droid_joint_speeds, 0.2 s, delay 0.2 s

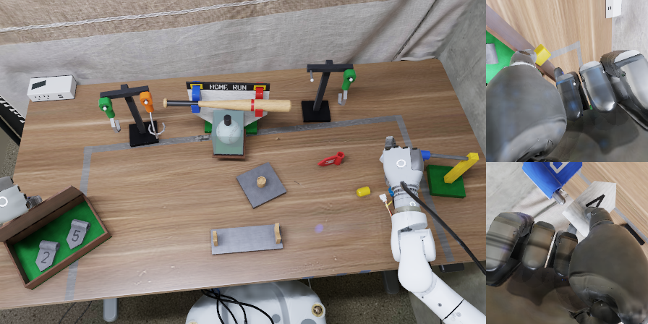R joints -73 -51 -16 -116 -77 -43 9, 559 -398 149, 57 -48 -67, -69 16 -71, 20, tips -47 -145 238, -45 -173 238, -21 -138 141, 0 -139 138, 20 -145 131. L joints 53 76 -15 -80 110 -67 40, 499 551 211, 47 38 -80, 64 -77 0, 35, tips -53 139 236, -52 184 236, -21 140 139, 0 142 135, 20 148 127. Camera 115 69 1030, 47 -6 -88, -13 -99 0

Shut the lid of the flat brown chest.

[-0.03, -0.04, 0.05, -0.01, 0.07, 0.03, -0.03, 1.00, 0.000, 0.000, 0.000, 0.000, 0.000, 0.000, 0.000, 0.000, 0.000, 0.000, 0.000, 0.000, 0.000, 0.000, 0.000, -0.20, -0.03, 0.26, 0.09, 0.09, 0.08, 0.06, 0.62, 0.000, 0.000, 0.000, 0.000, 0.000, 0.000, 0.000, 0.000, 0.000, 0.000, 0.000, 0.000, 0.000, 0.000, 0.000]
